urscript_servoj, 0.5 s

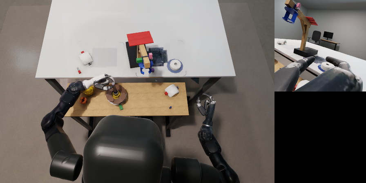R joints 8 -49 20 -10 32 -21 -39, 381 -377 146, 78 61 15, 58 -79 22, 21, tips -1 91 168, 6 136 173, -6 102 117, -26 105 118, -44 107 116. L joints -37 39 -40 25 -42 -14 -39, 432 112 124, -36 -93 -1, 93 -36 3, 17, tips -6 85 180, -5 127 183, 9 98 122, 27 101 123, 45 104 119. Camera 12 -37 1085, 37 1 -93, 4 -100 0
servoj([0.1434, -0.8618, 0.3517, -0.1680, 0.5529, -0.3750, -0.6814]) # right
rq_move(198) # right
set_thumb([-0.001, 0.091, 0.168]) # right
set_index([0.006, 0.136, 0.173]) # right
set_middle([-0.006, 0.102, 0.117]) # right
set_ring([-0.026, 0.105, 0.118]) # right
set_little([-0.044, 0.107, 0.116]) # right
servoj([-0.6380, 0.6845, -0.6912, 0.4343, -0.7415, -0.2530, -0.6844]) # left
rq_move(209) # left
set_thumb([-0.006, 0.085, 0.180]) # left
set_index([-0.005, 0.127, 0.183]) # left
set_middle([0.009, 0.098, 0.122]) # left
set_ring([0.027, 0.101, 0.123]) # left
set_little([0.045, 0.104, 0.119]) # left

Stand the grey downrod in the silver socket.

rq_move(181) # right
set_thumb([-0.001, 0.092, 0.167]) # right
set_index([0.006, 0.135, 0.172]) # right
servoj([-0.6227, 0.6624, -0.6830, 0.4649, -0.7319, -0.2621, -0.7003]) # left
rq_move(255) # left
